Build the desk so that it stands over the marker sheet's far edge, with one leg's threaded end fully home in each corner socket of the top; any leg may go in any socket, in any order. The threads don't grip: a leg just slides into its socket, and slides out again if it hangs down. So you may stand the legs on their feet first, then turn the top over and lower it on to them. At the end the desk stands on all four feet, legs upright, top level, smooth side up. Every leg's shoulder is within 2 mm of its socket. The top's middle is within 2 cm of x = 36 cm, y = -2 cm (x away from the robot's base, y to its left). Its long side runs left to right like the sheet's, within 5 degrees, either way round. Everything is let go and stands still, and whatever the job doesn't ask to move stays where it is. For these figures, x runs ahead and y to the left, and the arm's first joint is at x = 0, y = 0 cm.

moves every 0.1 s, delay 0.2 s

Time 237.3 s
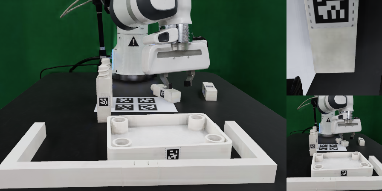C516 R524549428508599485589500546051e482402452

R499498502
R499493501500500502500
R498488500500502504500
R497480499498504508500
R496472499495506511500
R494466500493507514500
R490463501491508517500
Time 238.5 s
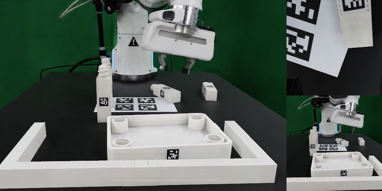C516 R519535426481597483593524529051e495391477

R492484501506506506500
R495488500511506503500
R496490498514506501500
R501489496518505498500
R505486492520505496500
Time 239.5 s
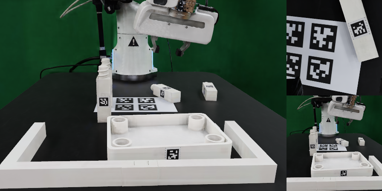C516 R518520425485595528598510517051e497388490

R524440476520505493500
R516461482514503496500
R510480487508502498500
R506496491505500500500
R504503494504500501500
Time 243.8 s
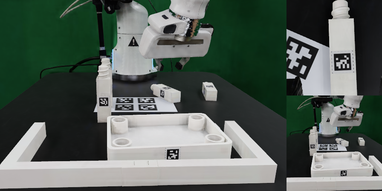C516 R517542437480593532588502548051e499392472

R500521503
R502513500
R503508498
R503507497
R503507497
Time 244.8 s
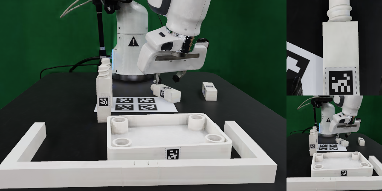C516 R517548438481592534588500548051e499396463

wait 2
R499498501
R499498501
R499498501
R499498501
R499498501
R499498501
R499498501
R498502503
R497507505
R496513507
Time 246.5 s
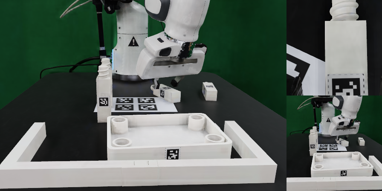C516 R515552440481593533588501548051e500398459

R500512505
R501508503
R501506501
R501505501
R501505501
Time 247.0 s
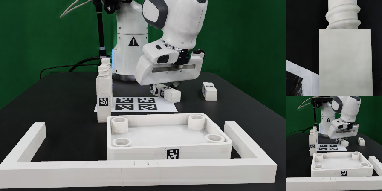C516 R515556441481592533588500548051e501401455

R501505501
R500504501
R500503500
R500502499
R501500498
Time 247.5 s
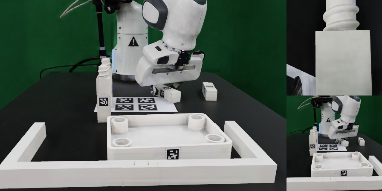C516 R515557442482592534588500548051e501401454

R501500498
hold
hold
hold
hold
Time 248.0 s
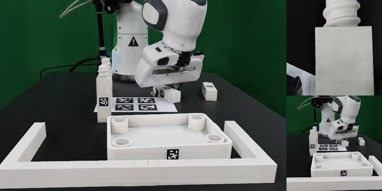C516 R515557441482592534588500548051e501402453

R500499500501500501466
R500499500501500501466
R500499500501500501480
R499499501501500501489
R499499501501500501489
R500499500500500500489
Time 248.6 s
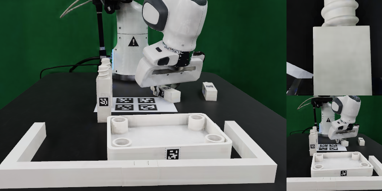C516 R515557441481592534588500548030e501402453

R500491500
R500482500
R501480481
R502479462
R502478444
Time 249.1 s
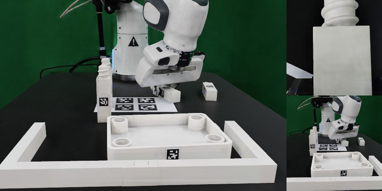C516 R515556441480592535588501548030e501402454

R502480435
R502496448499500497490
R502512464500500497490
R501520483501500497490
R499522494503499497490
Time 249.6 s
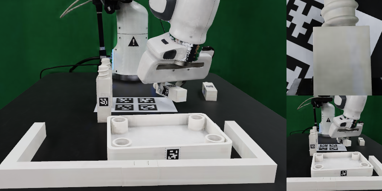C516 R517551421480593532588503547030e500402453

R499518497502499497490
R499512496500498497490
R499506496499498497490
R498502496498498497490
R498501496498498497490
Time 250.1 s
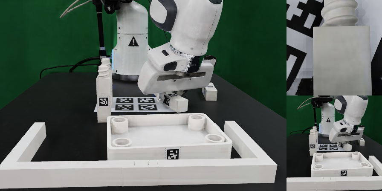C516 R517557421480592535589502546030e500405448

R498501496498498498490
R497501496499498498490
R497500498
R498500499
hold
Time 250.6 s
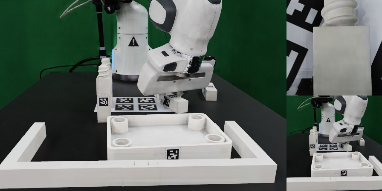C516 R517557420481592534588501547030e500406448

hold
hold
hold
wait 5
R500500502500501499523
R500500501500501499523
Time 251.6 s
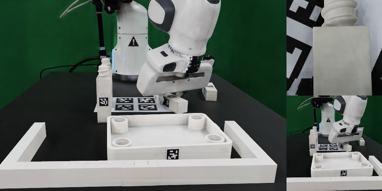C516 R517557420481592533588501548033e500406448

R500500501500501499516
hold
hold
R502500501
R502499501
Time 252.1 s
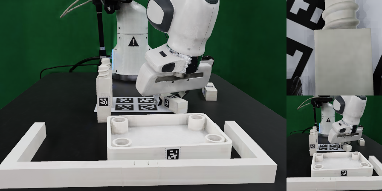C516 R516557420482592533588500548051e500406448

R502495501499500499500
R501491501
R499487502493500497500
R498483503488500495500
R496481505485500493500
R493481507484499493500
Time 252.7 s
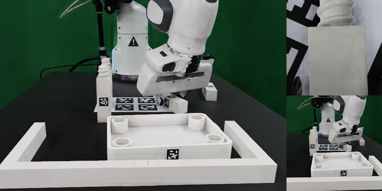C516 R518556420487595528588499547051e499404449

R491483507484499494500
R490486506484498495500
R491489506485499495500
R494492506485500496500
R497494506486500496500
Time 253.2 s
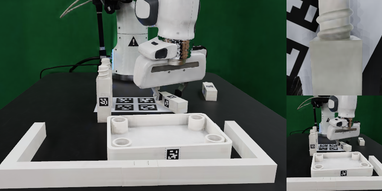C516 R516554421496599511588498548051e499402453

R500495506487500496500
R501498506489500496500
R502502505490500496500
R500507504491500496500
R499511504492500497500
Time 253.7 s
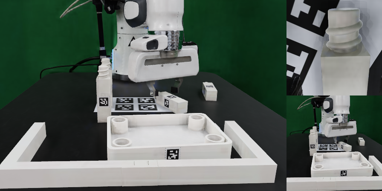C516 R515552423504600493587500548051e504402453

R498514503494501498500
R497516502496500499500
R497514500
R497512499
R497508496
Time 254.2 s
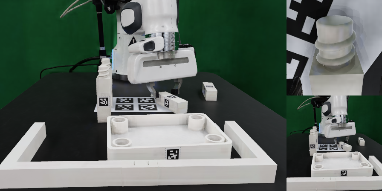C516 R515555425510598485588498548051e510407449

R498505494
R499503493
R499503493
R499503493
R499503494
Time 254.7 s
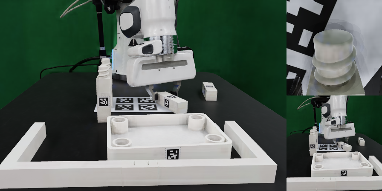C516 R514556425510598485588498548051e511409447

R499503497
R500503499
R500502500
R500501501
hold
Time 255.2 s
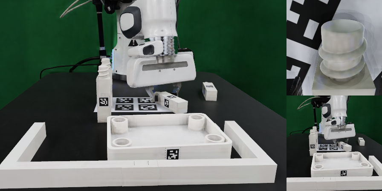C516 R514557424508598484587500549051e513410447

hold
hold
R499499500500501500466
R500499500500501500466
R500499500500501500479
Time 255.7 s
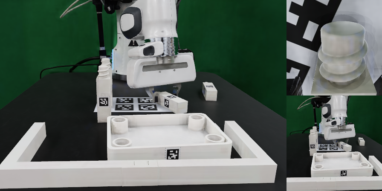C516 R514557424508598485587500549039e513410447

R500499501500501500489
R500499501500500500489
R500499501500500500489
R501490500501500501490
R501481500502500501490
R501470500504501502490
R502459500504501503490
R503456499506503505490
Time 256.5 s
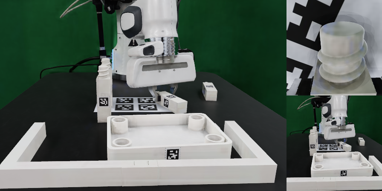C516 R514556423505599487588502548030e511407450

R503457501508504507490
R504469501512506509490
R504481498514508511490
R502488490517509510490
R501492483519509509490
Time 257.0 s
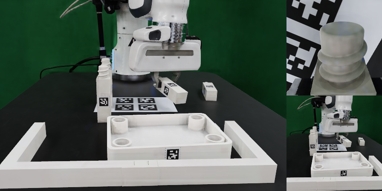C516 R514546423493600501590506544030e503396463

R502492478521508507490
R502490475523506505490
R502489473524505504490
R502490472524505503490
R502491471525505502490
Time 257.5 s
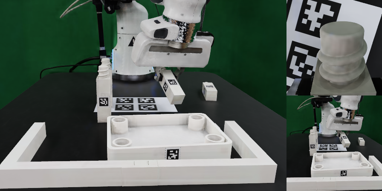C516 R514540419483594530594506534030e501395465

R503492470525505502490
R503494470526505502490
R504495469526506502490
R505499469526506503490
R505502469525506503490
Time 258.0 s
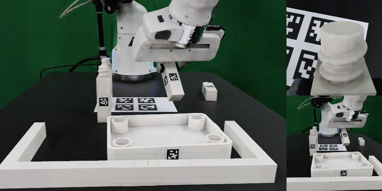C516 R515533413482578559596501528030e503401456

R504507471525507504490
R504510474525508504490
R502512477525508505490
R501512480525509506490
R499512481525508506490
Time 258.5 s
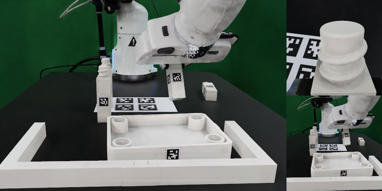C516 R518530407484551584598499519030e506415440

R499511482526508505490
R498515482524507504490
R498520481522506504490
R497520484514505503490
R497517487508503502490
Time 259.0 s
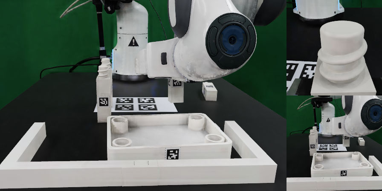C516 R518531404488524596599499512030e507430429

R497512490503502502490
R498506492
R498503493
R498502494
R497503496
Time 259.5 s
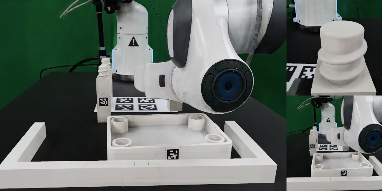C516 R518535402489517598599499511030e507439424

R497504498
R497505499
R498504500
R499503500
hold
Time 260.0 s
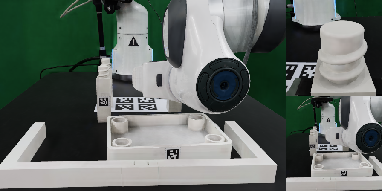C516 R518535401491517598600500509030e506440424

hold
hold
R499498500
R499498501
R499499501
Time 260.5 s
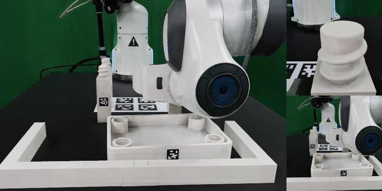C516 R518536400491517598600500509030e506441423

R499499501
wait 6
R499499501
R498499511
R497499521
R496501535
R495502546
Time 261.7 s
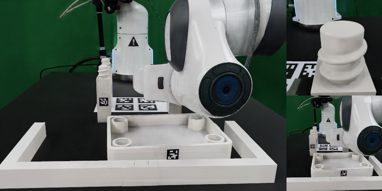C516 R518536402490516598599501510030e506439424

R495503552
R495503554
R496503546497501499490
R497504538497501498490
R499504526497501498490
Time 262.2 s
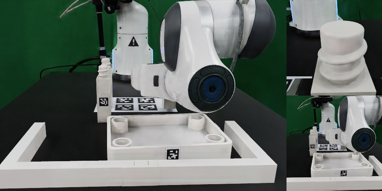C516 R516538418489515598599502511030e506433427

R500504517498501498490
R501503510498501497490
R502503506498502497490
R502503504497502497490
R502502503497502497490
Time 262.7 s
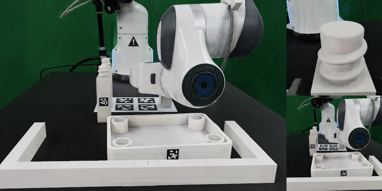C516 R515538422489515598599503511030e506430429

R502502503498502497490
R502501504498502497490
R502501504498502498490
R502500503
R503500502
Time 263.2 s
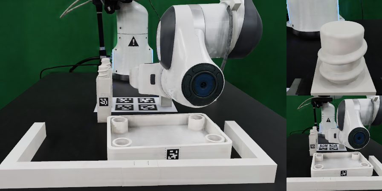C516 R515539423489517598599501511030e506429429

R502500501
hold
hold
hold
hold
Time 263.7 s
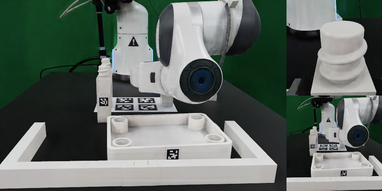C516 R515539423491518598600501509030e506428430

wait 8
R500501499501499500523
R500501499501499500523
R500501499501499500515
hold
hold
hold
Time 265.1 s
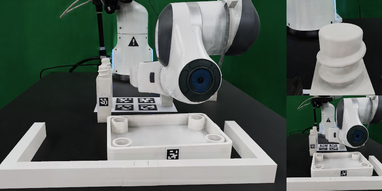C516 R515539423491518598600501509051e506428430

hold
hold
hold
hold
hold
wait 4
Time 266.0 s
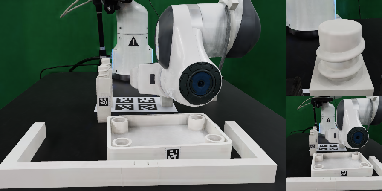C516 R516539423491517598600501509051e506429429

R501495485
R502490470
R512483464493501500500
R521480465486502500500
R540487475479504501500
R559493486475506503500
